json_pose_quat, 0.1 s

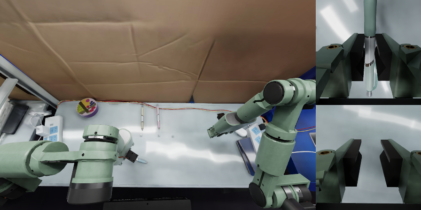R 488 -309 84, 0 0 -100, 17 -99 0, 20. L 413 72 98, 5 7 -100, -87 50 -1, 10. Camera 332 -40 654, 47 -3 -88, -2 -100 2
{"right": {"position": [0.488, -0.309, 0.084], "rotation": [0.002, -0.997, -0.083, -0.002], "gripper": 0.020}, "left": {"position": [0.413, 0.072, 0.098], "rotation": [0.039, -0.500, 0.865, 0.018], "gripper": 0.010}}

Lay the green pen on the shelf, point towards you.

{"right": {"gripper": 0.022}, "left": {"position": [0.416, 0.070, 0.096], "rotation": [0.034, -0.488, 0.872, 0.016], "gripper": 0.000}}
